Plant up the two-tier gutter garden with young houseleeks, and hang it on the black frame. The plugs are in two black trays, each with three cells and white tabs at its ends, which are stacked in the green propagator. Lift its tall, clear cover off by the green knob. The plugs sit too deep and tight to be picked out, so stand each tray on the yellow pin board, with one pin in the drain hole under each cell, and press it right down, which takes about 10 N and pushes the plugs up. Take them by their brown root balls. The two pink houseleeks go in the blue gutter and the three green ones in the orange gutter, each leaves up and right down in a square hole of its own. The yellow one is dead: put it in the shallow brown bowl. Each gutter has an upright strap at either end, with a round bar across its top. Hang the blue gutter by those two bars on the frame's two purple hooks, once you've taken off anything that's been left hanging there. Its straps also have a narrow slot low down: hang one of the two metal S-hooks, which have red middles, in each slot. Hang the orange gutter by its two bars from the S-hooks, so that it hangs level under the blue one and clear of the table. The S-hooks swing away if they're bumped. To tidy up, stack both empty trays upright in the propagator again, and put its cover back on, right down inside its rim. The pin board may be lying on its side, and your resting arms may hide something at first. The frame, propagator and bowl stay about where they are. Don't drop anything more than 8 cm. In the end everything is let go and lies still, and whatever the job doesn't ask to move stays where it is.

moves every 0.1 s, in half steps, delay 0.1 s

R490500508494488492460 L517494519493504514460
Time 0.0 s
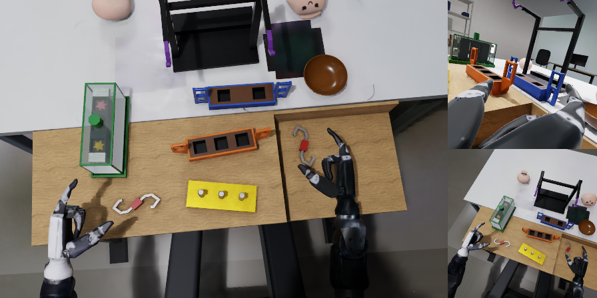C577 R549737308418479553557476578087e567743205 L439712274588487547452461579090e429739174

R477496515489474481460 L532486538487508525460
R477488519489470473484 L542472546486512531476
R481480521493470474500 L540466548490514534491
R479484523491468474500 L540468548490514536500
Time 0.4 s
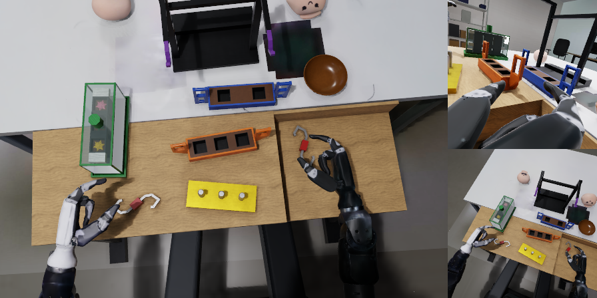C577 R545738310409492542542479588047e574742208 L446712280591506542463465586043e423738180

R481484523491468474500 L540472550490514536500
R483482525493468474500 L542478550490516536500
R481482525493470474500 L542484552490514534500
R481482527491470474500 L539496554490514534500
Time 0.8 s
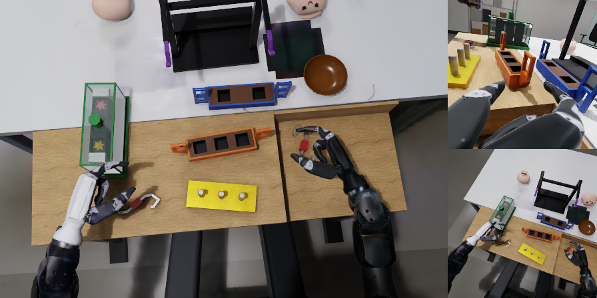C577 R540737313403509520519483597047e583739219 L454712289590531530479470593041e412732195

R481484527491470474500 L539506554490514534500e361352612
R485482529493472476500 L531518554490512534500e350314621
R485482529493474476500 L495528556492506548500
R491484524495480482500 L477500557502502538500
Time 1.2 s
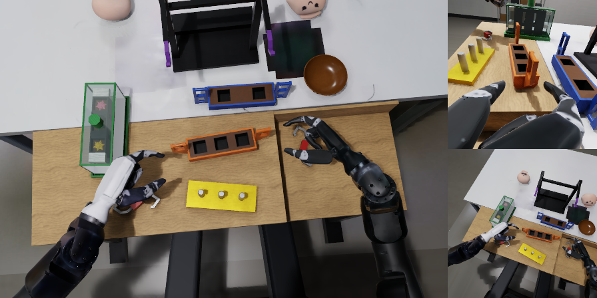C577 R534737316403525498496491599047e590733232 L468722295586549513496482598041e397715214

R491482524497480482500 L497486560507504528500
R487488521493478480500 L521510557499508524500
R487488521495482484500 L522508549499508522500
R489482523497482484500 L524494553503506518500e520438581
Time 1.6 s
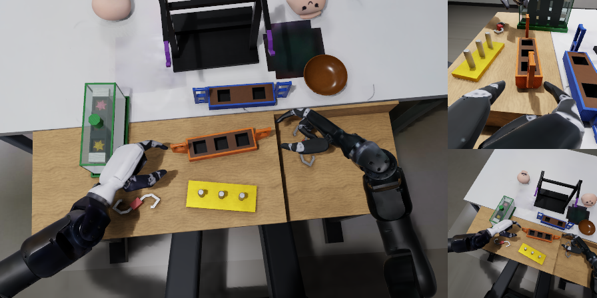C577 R532737318407534484482498598047e592727242 L468730300576565506503487599041e392698229

R487490519495482484500 L528496547501508516500
R487488519497484486500 L528498543501508512500
R491488516498490490500 L524494533502506508500
R490498510500494492500 L517504519e516472535
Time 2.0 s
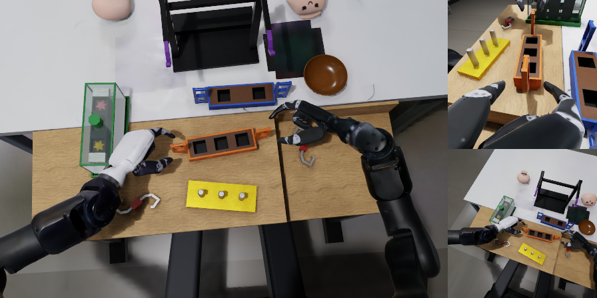C577 R529736321413541471470504595047e592720252 L471733308567574501509490599041e396690242

R490508504500496494500 L512506511e513476527
R490514500 L507500514
R488512497500496496500 L507498514
R488512497e500494506 L508504508
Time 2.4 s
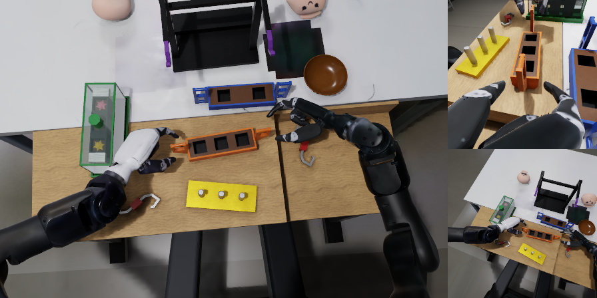C577 R527737322415543469469506595047e591719254 L472737309566575500510492599041e398687246

R488510497 L506508506502500500500e509482518
R492508500500498498500 L506512504e511478523
R494506500 L506498510
L507482516
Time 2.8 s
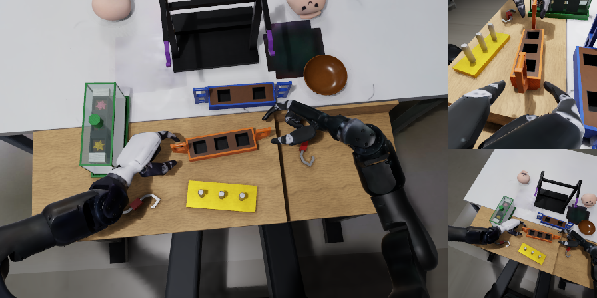C577 R525740321416544468467507594047e590719254 L473741308565576499510493599041e399685248

L506488508
L504492506
L504492506
L504492506
L502494504
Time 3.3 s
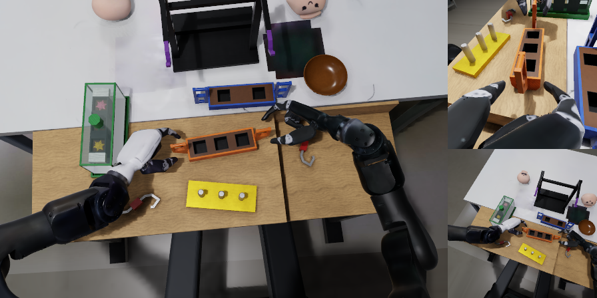C577 R525740321416544467467507594047e590718254 L473740309565576500510492599041e400685249

L502496502
hold
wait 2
R496512500 L504506502
R492526498 L506512504
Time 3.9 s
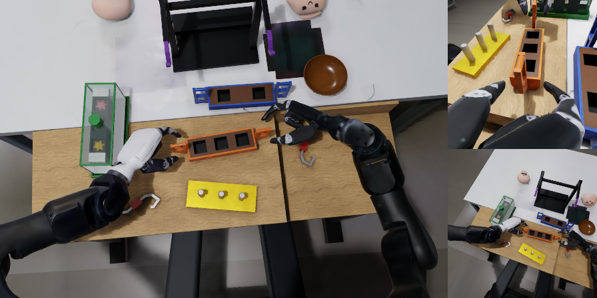C577 R525740321416544467467506594047e590719254 L473739310565576500510491599041e400685249

R486532493 L506518502
R484530491 L504520498e511490517
R484528491 L502518498e511484517
R488522493 L502506502
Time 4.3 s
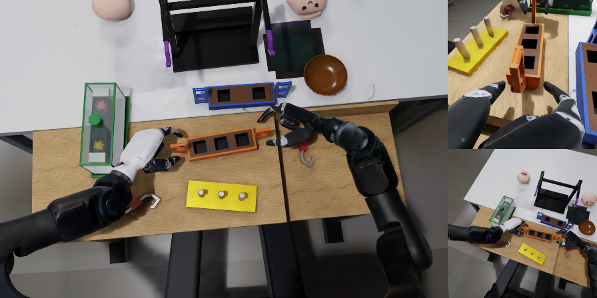C577 R523744321417545468467506594047e588720254 L474743310566575500510491599041e402685251

R494512496 L504498508
R498506498 L502510502
R500504498 L500518500e510496510
L500520498e511494513
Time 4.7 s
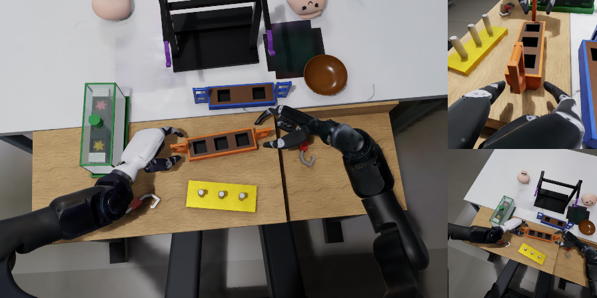C577 R522746320417544467466506594047e587721254 L474743311566575501510490599041e403684252

L502514500
L504502502
hold
hold
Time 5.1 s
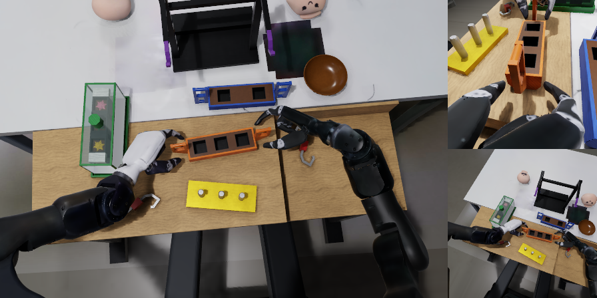C577 R522746320417544467466506594047e586721253 L474747310565576500510491599041e404684254

hold
R500500500500500500460 L500502500498500502462
R500500500500500500460 L500500500498500502462
R500500500500500500483 L500500500500500500493
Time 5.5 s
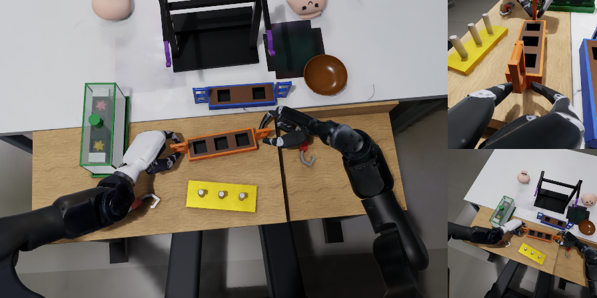C577 R521746320417544467466506594014e587721253 L474746311566576501510491599009e404684254

hold
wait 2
R504476496502498494497 L498478494500500498496
R506454492502498490497 L498456490498500496496
R509448476507494484497 L502450464498496490496
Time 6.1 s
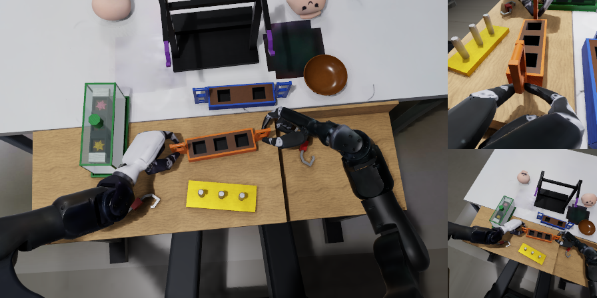C577 R521746319417545467466508594007e587721253 L474746310565576500509492599008e404684254

R510454462511490477497 L507452444499492486496
R512472467511490478497 L507470446497494486496e483480487
R489484475511484482497 L487482445499488488496e479484481
R467490482511478482497 L471480445501480488496
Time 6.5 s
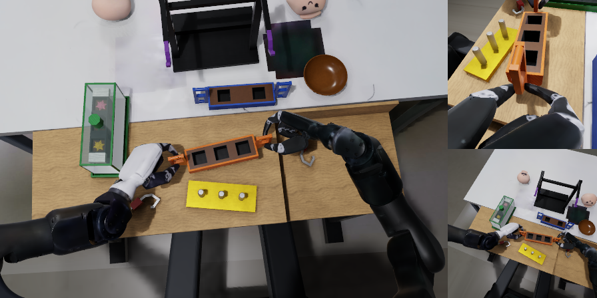C577 R521738313426557464461507592007e592718254 L475739301571571503503493600008e399680250

R464488490509480484497 L468484450498480490496
R448492500511480484497 L458494456498478490496
R434496505513476483497 L450496458501476488496
R444496505511480486497 L456500464498480490496
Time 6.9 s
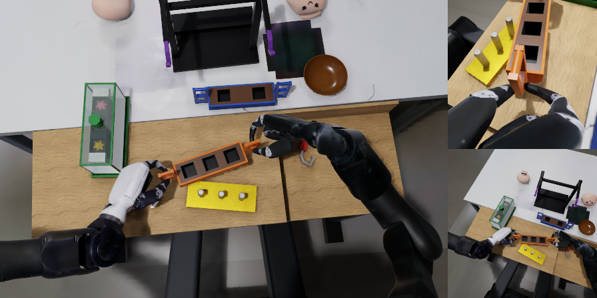C577 R513737310439567458449507586007e589714259 L468737292574566513489493599008e395681244

R439494511513478489497 L455504468500478490496
R431498515515474485497 L451504470503474488496
R441498515511480486497 L459506472500478490496
R450500534513482489497 L472510495498480490496
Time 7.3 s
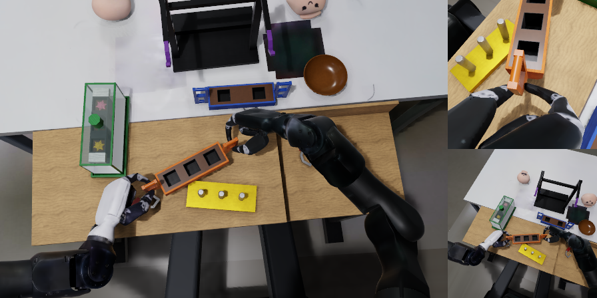C577 R502739311452576455437507578007e579709267 L460738287574562525473493596008e391685237

R461506552517480487497 L485512515501482488496
R470506551515484487497 L489514520502484490496e503538482
R488504545513494489497 L505512524502492492496e507538488
R502506540510498490497 L515514523500496492496
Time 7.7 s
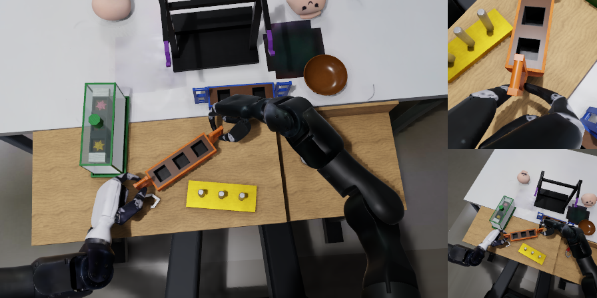C577 R495741318463582456429505570007e569703273 L456740290574558535462494592008e390689234

R510510533508498490497 L519514521498500492496
R509506524506500492497 L517508517498500492496
R505508516504500496497 L512508509
R504512510 L510510502e503524486
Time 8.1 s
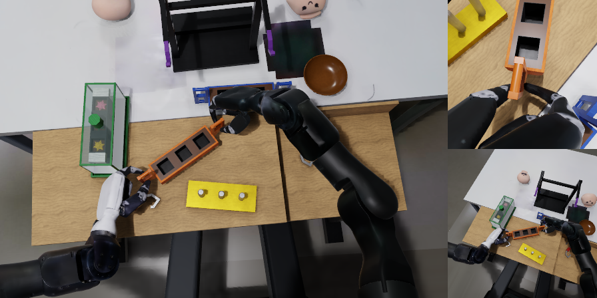C577 R496743323467585459428506570007e565700275 L458742294575556536460495592008e392693234

R504516506 L510512500e503528482
R502518504 L508518494
R502518504 L506520494
R502516502 L508518494
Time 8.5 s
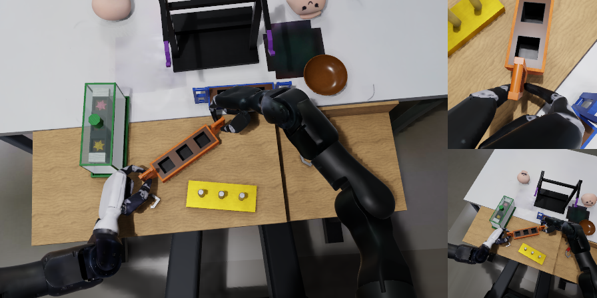C577 R496745324467585460428506570007e564700275 L458744295575555536460495591008e393696233

R502512502 L508510496
R502506502 L508504496
R502504502 L508502496e500510490
L508502496e500510492
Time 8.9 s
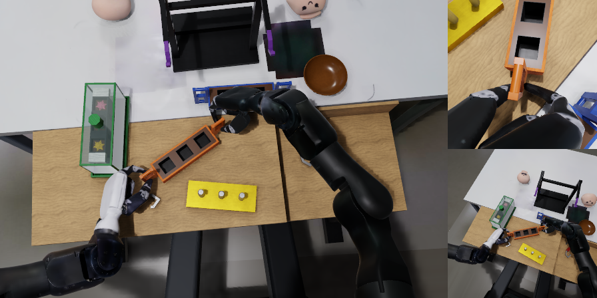C577 R496747324468586460428506570007e563701275 L458746295575555537460494591008e393698232

L506504494
L506502496
L506500498
L506500498
L506500498
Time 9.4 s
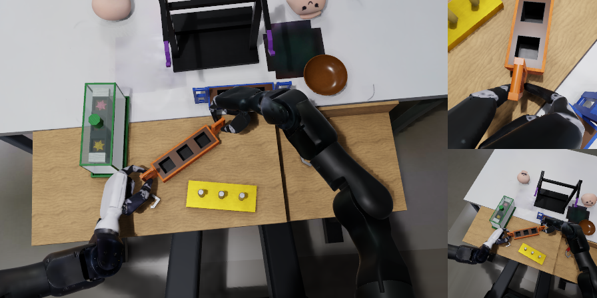C577 R496747324468586460428506570007e563701275 L458746295575554537460494591008e393699231

L506500498
L504500498
L504500498
L504500498
L504500498
L504500498
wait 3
R500500500500500500540 L502500498500502500533
R500500500500500500540 L502500498500502500533
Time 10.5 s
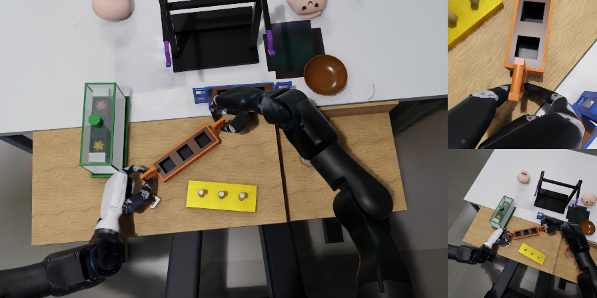C577 R496747324468586460428505569007e563701275 L458746295576554537460495591008e393699231

R498498498498500502540 L496500502502498502520
R494494496498500502523 L477500511502494504505
R496494498500500502511 L480500509502494504500
R496496498 L484500507
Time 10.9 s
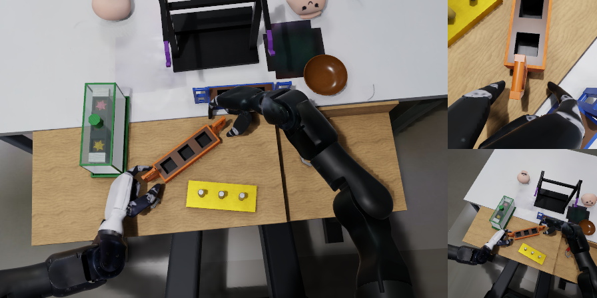C577 R497748325468586461429506570054e563701275 L461746293578553534463496593030e393699232

R498496498 L490500504
L492500502
L494500502
R506484504 L488486497
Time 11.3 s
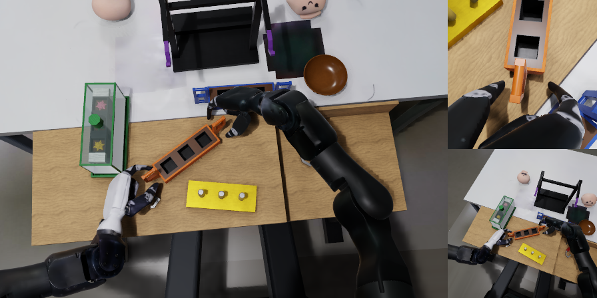C577 R497748324468586461429505570054e563701275 L460746294577553535462495592030e393699231

R512468507 L482472493
R514456511504500498500 L475460485
R511448513510500496500 L469454483500502502500
R506458506520498491500 L460462464500510504500
